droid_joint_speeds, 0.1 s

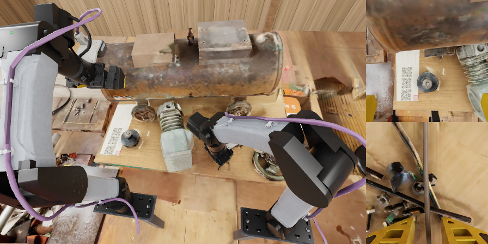R joints 49 99 57 -50 15 98, 210 -73 25, 16 -20 -97, -76 -65 1, 20. L joints 14 77 99 -83 6 10, 275 300 312, 49 1 -87, 4 -100 1, 93. Camera -90 -20 694, 54 14 -83, 14 -99 -7

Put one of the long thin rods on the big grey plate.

[0.00, -0.01, 0.00, -0.01, 0.00, 0.00, 0.80, 0.00, 0.00, 0.00, 0.00, 0.00, 0.00, 0.00]
